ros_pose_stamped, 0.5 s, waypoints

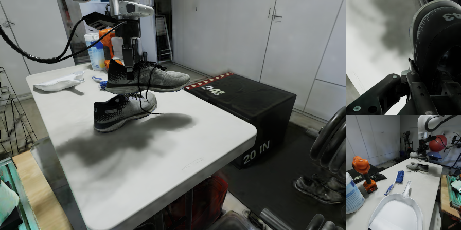R 472 -50 198, -18 -19 -97, 56 79 -26, 20. Camera 145 -606 436, 57 63 -53, 73 -68 -3
pose: {position: {x: 0.4720, y: -0.0498, z: 0.1976}, orientation: {x: -0.301, y: -0.944, z: 0.118, w: 0.057}}
gripper: {position: 0.0199}

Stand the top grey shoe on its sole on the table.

pose: {position: {x: 0.5156, y: -0.1031, z: 0.1726}, orientation: {x: -0.608, y: -0.791, z: 0.059, w: 0.031}}
gripper: {position: 0.0000}
